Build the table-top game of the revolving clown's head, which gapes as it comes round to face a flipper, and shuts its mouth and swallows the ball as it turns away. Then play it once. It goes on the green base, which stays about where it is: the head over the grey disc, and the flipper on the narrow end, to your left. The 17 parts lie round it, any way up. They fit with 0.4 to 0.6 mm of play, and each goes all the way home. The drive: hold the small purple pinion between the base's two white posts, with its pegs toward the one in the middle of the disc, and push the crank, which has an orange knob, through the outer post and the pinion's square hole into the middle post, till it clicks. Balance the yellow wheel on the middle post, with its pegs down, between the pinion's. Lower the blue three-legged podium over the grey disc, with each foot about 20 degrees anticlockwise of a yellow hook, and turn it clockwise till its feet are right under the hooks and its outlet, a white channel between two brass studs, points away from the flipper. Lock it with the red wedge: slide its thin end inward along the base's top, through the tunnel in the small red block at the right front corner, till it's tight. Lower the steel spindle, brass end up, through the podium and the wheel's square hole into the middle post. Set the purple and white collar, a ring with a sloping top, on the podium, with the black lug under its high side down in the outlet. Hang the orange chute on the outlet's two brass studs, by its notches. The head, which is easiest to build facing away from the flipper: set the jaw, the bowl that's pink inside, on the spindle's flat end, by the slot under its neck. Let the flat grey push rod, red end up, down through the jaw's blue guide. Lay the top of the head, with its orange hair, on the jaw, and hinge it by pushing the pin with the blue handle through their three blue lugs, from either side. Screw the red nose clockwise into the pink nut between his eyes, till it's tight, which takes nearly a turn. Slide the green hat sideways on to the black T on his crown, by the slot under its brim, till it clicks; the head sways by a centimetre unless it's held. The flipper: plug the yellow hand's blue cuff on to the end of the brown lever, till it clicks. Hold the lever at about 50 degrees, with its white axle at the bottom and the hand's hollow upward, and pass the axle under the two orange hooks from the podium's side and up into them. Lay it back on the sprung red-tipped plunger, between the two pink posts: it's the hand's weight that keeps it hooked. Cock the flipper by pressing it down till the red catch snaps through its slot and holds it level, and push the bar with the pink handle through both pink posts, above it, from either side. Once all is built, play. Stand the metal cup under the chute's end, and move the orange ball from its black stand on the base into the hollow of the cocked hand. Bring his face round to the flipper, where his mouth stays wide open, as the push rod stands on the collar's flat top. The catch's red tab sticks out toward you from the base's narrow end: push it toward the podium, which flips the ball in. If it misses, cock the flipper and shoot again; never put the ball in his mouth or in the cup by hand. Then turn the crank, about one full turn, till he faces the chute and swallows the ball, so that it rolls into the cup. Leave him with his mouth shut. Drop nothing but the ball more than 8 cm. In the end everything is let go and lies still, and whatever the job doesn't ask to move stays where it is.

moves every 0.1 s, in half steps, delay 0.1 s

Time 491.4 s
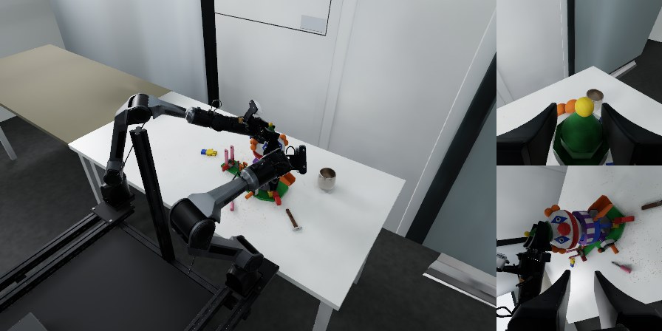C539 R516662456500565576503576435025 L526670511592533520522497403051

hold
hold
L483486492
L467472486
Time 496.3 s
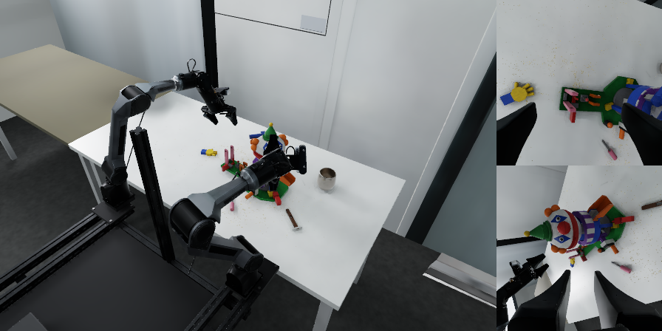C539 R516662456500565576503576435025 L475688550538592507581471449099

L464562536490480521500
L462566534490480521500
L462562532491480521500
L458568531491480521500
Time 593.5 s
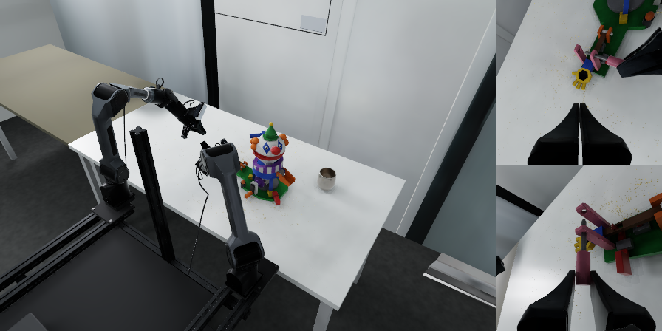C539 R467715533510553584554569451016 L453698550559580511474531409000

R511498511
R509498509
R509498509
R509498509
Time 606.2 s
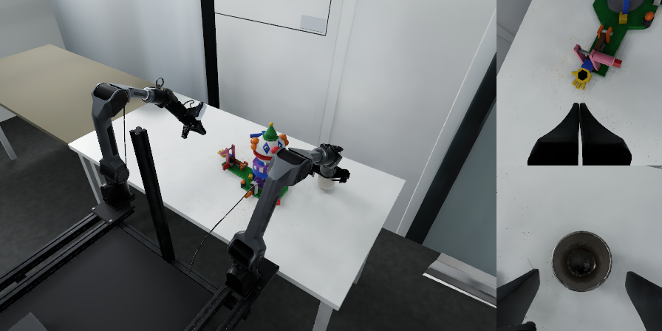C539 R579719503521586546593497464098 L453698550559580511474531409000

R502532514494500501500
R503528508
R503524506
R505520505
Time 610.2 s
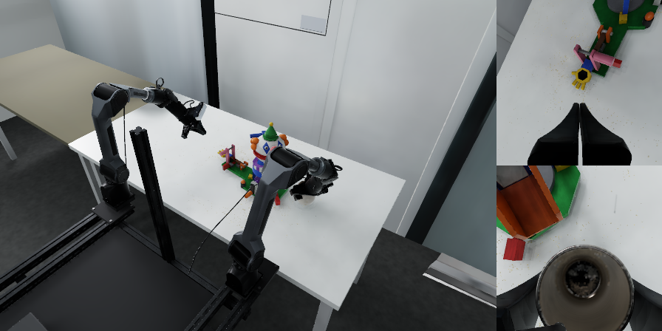C539 R553722481488590542595498532075 L453698550559580511474531409000

R481510504504496502490
R483510504
R486508502
R488506503
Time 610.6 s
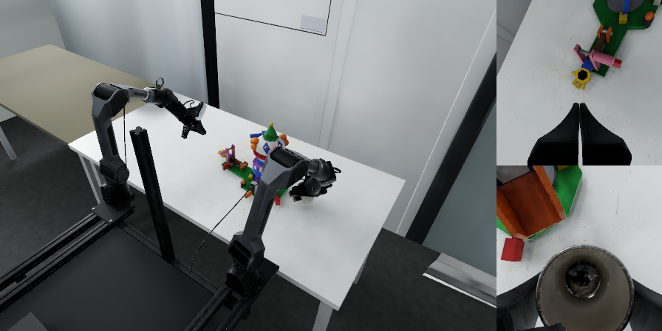C539 R553723481489590543594496532075 L453698550559580511474531409000

R490504501
R490502501
R490502501
R490502501
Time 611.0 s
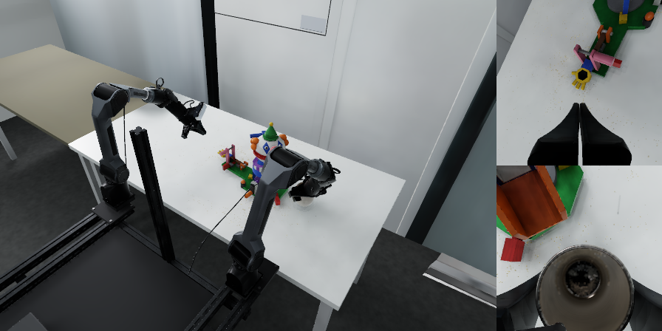C539 R552723481489589543594496532075 L453698550559580511474531409000

R492502501
R494500501
hold
hold
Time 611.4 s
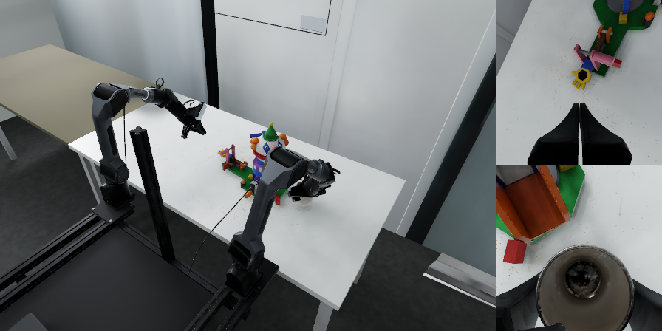C539 R552723481488589544595497532075 L453698550559580511474531409000

hold
R486514502
R475524505
R477526505
R482516512
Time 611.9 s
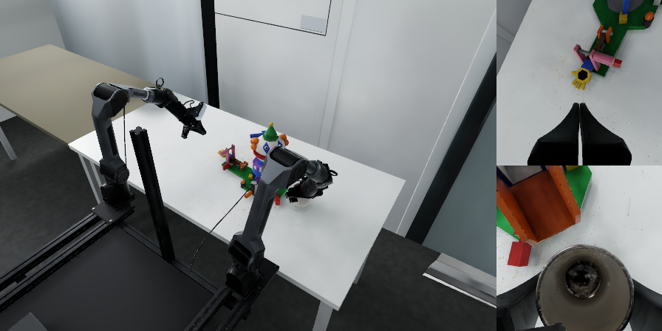C539 R548726481486589543594499533075 L453698550559580511474531409000

R488506517
R492502517
R492500515
R492500513
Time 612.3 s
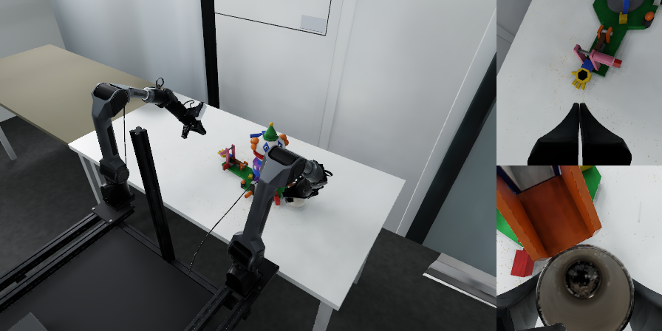C539 R545727484486589543594498535075 L453698550559580511474531409000

R494502513
R495502511
R499504508
R504506504
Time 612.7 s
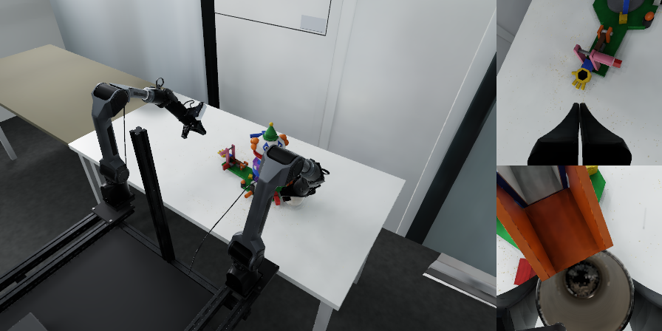C539 R543728486486589543594498535075 L453698550559580511474531409000

R504504502
R506502501
R506502501
R506504501
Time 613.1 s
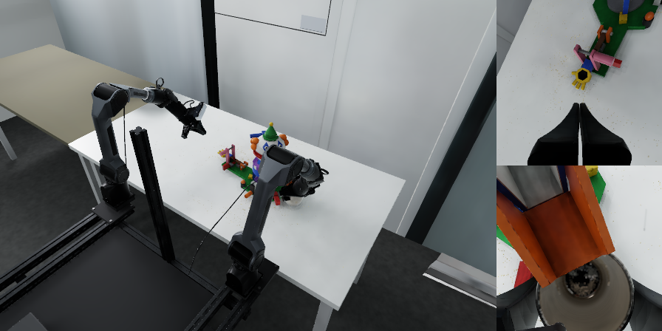C539 R543728486486589544594498534075 L453698550559580511474531409000

R506502501
R504502498
R502502498
R502502500
R502502500500500498521
R502502498500500498521
R500502498500500500513
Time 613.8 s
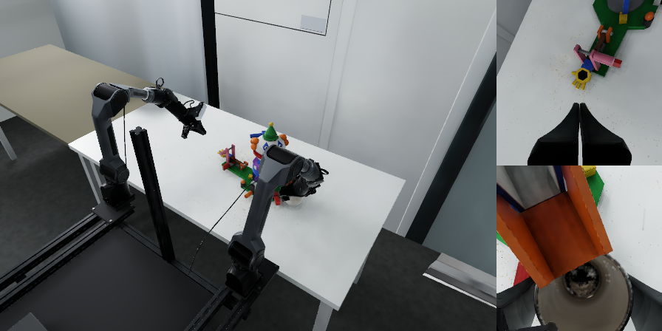C539 R544728486488589544594496533093 L453698550559580511474531409000

hold
R496500500
R496500500
R501476488
R505454474
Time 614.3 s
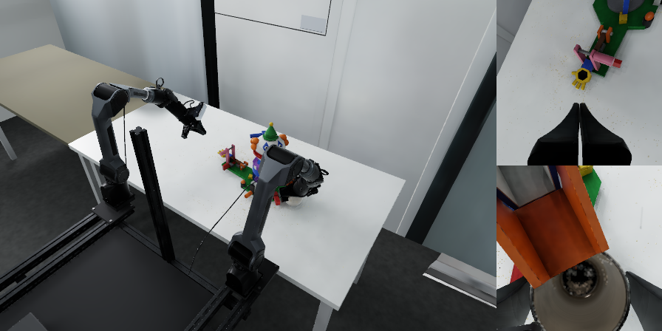C539 R544728486488589544594497533094 L453698550559580511474531409000

R510436467
R516428464
R511450473
R508472485
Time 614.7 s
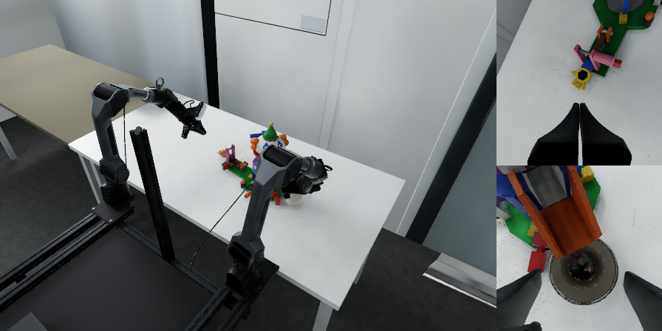C539 R544719481486589544594498533094 L453698550559580511474531409000

R507486493
R508488497
R508488497
R508488497
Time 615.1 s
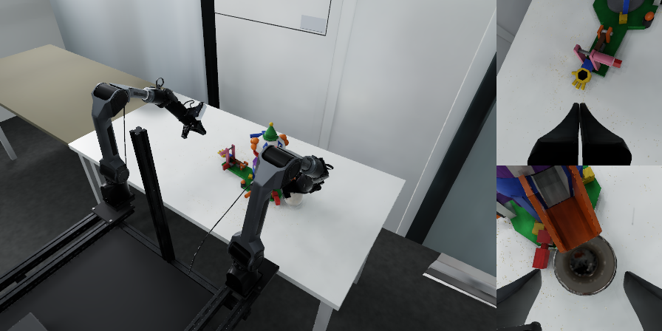C539 R544718481486589544594499533094 L453698550559580511474531409000

R508490499
R506494501
R504496500
hold
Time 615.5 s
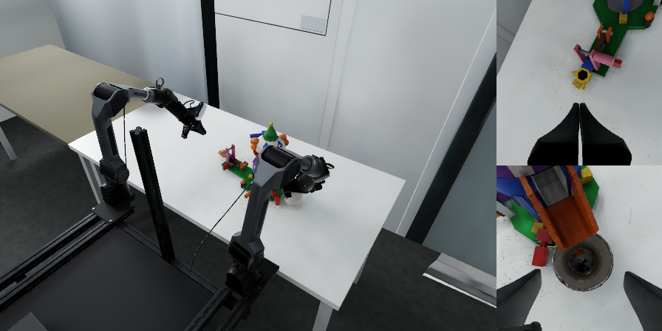C539 R545717480487589544594498533094 L453698550559580511474531409000

hold
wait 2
L500476496498498498500
L503454492498498496500
L530452483495494489500
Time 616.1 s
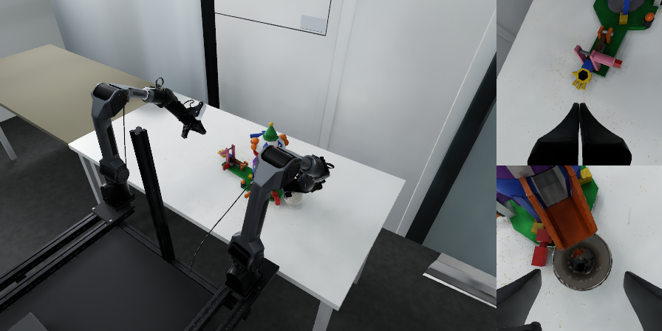C539 R545717480487589544594497533094 L453695550559580512475532408000

L557460476494490485500
L572470472492490483500
L582478471490486481500
L586482474490484479500
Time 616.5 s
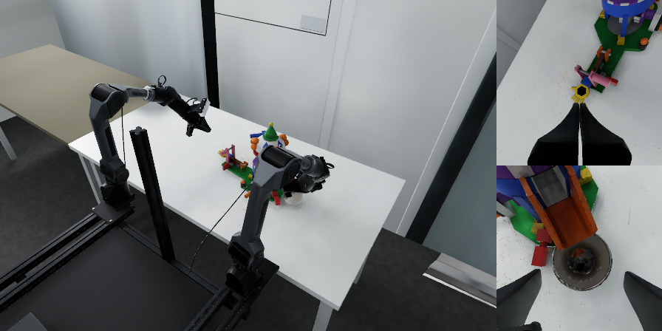C539 R545717480487589544594497533094 L462691545565576511481530406000

L584490474488482479500
L582502469486480480534
L579508465484478484534
L573516462484480486523
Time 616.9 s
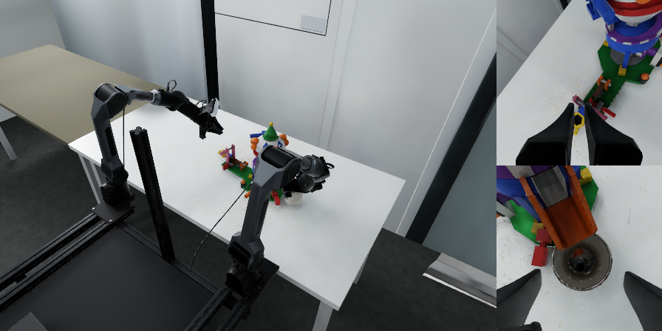C539 R545717480487589544594497533094 L475689539572569513493526404030

L568524456481478488500
L564530451479476490500
L560534451479476491500
L551540445481476494500
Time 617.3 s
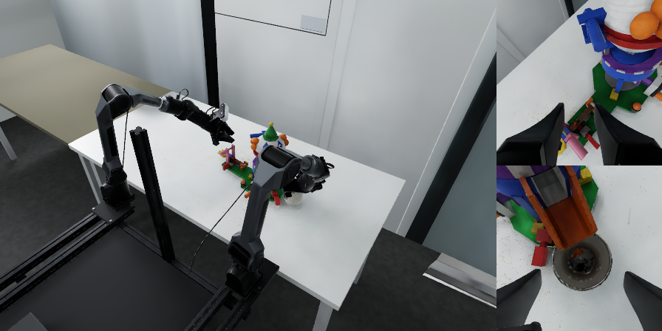C539 R545717480487589544594497533094 L487692531574565514504517402034

L545544443480474498500
L539546442482474500500
L531552441482472502500
L523556438484472502500
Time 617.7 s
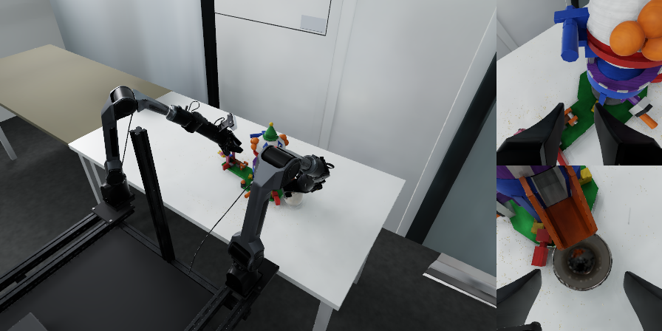C539 R545717480487589544594497533094 L494699520573566518517508402034

L517556440486472502500
L509540461490482503500
L501536470492484503500
L499536472496486504500
